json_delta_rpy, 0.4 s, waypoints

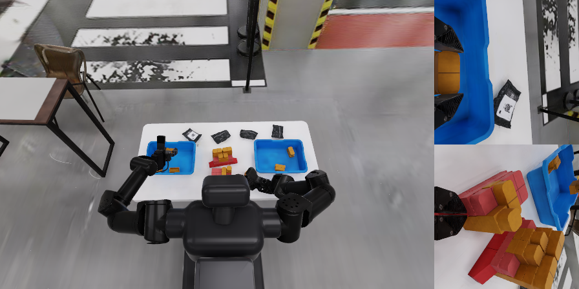R 399 -84 46, 46 69 -56, 83 -56 0, 2. L 557 321 135, 71 -8 -70, -10 -99 0, 56. Camera -197 2 1437, 52 2 -86, 0 -100 -2

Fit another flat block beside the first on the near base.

{"right": {"position": {"x": -2.1, "y": -0.9, "z": -2.9}, "rotation": {"roll": -0.4, "pitch": 0.5, "yaw": -0.1}}, "left": {"position": {"x": -28.1, "y": -56.5, "z": -0.6}, "rotation": {"roll": 0.4, "pitch": 0.2, "yaw": -18.3}, "grip": 0.14}}
